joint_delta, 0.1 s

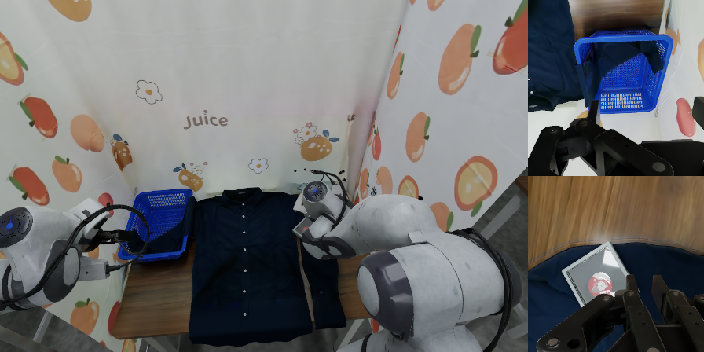R joints 13 -8 -10 -150 -38 153 -65, 478 -307 158, 27 -25 -93, -96 -19 -22, 21. L joints 3 -63 9 -161 5 125 5, 345 366 385, 47 1 -88, 0 100 1, 88. Camera -118 -60 1069, 70 -3 -71, -7 -100 -3

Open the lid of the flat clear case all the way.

R501582507540411527458501
